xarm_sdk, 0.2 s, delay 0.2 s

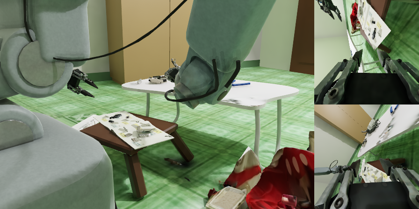R 313 -153 65, 60 76 -25, 38 -55 -75, 60. L 270 248 -8, 40 -80 -45, -18 41 -89, 43. Camera -288 -665 232, 68 68 -28, 70 -71 -1
right.set_servo_cartesian([313.3, -152.9, 65.3, -108.8, -37.8, -26.3])
right.set_gripper_position(502)
left.set_servo_cartesian([270.5, 247.9, -8.5, -116.7, 1.2, -154.1])
left.set_gripper_position(357)

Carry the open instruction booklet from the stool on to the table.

right.set_servo_cartesian([204.6, -195.1, 21.6, -103.7, -22.1, -40.9])
right.set_gripper_position(371)
left.set_servo_cartesian([270.4, 253.2, -43.1, -110.7, 3.8, -157.7])
left.set_gripper_position(367)
